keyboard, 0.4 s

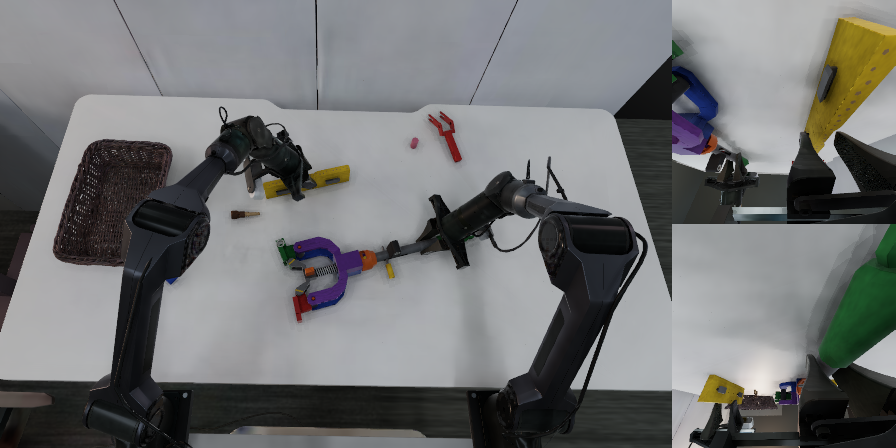R 220 882 348, -52 85 -13, 27 2 -96, 21. L -42 845 497, 48 87 12, -25 0 97, 37. Camera 903, 2 91 41, 100 -3 0

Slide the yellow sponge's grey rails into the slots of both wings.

R> x21 L> d1 r3 x37
